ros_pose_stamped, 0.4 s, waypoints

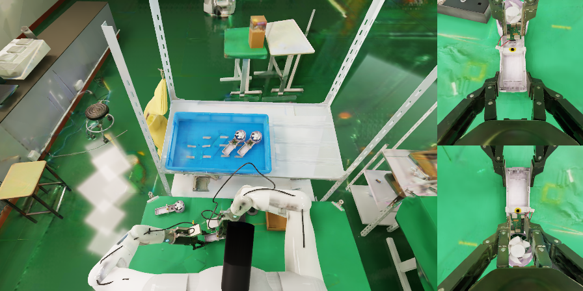R 337 23 60, -5 24 -97, 98 21 0, 22. L 324 95 23, 15 -72 -67, -98 -21 0, 40. Camera -78 49 1335, 63 -1 -78, -1 -100 1
right_pose: {position: {x: 0.3372, y: 0.0234, z: 0.0595}, orientation: {x: -0.623, y: -0.772, z: -0.077, w: 0.097}}
right_gripper: {position: 0.0218}
left_pose: {position: {x: 0.3237, y: 0.0946, z: 0.0233}, orientation: {x: 0.712, y: -0.573, z: 0.314, w: 0.256}}
left_gripper: {position: 0.0404}

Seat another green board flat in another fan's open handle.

right_pose: {position: {x: 0.3399, y: 0.0213, z: 0.0490}, orientation: {x: -0.623, y: -0.773, z: -0.078, w: 0.097}}
right_gripper: {position: 0.0112}
left_pose: {position: {x: 0.3238, y: 0.0949, z: 0.0232}, orientation: {x: 0.712, y: -0.573, z: 0.314, w: 0.257}}
left_gripper: {position: 0.0000}
